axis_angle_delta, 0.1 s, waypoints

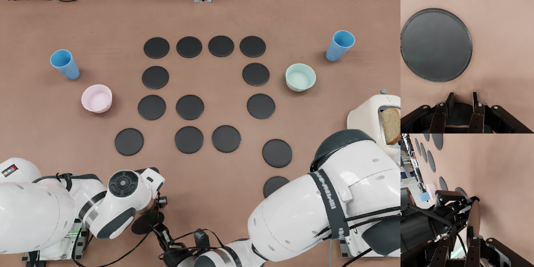R -43 173 91, 63 58 -52, -57 -11 -82, 26. L 22 204 11, -5 -2 -100, 18 -98 1, 36. Camera -90 17 1032, 36 1 -93, -1 -100 -2

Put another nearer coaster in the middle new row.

right position: -1.5 -0.1 -2.0; rotation: -0.95 0.19 -0.25 3.6; gripper: 0.2
left position: -0.3 0.3 -0.3; rotation: 0.52 -0.80 0.30 0.8; gripper: 3.6
